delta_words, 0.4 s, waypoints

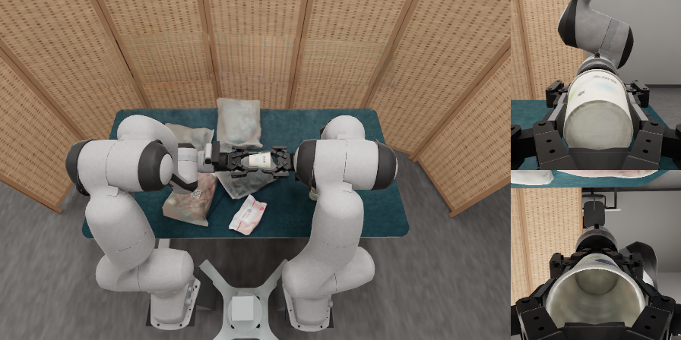R 45 936 548, -100 0 -1, 1 0 -100, 67. L 6 930 546, 100 0 2, 2 0 -100, 56. Camera 1141, 1 88 48, 100 -1 0

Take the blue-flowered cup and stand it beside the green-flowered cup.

R up 1 tipaway 0 close 1 L right 0 tipaway 0 open 29
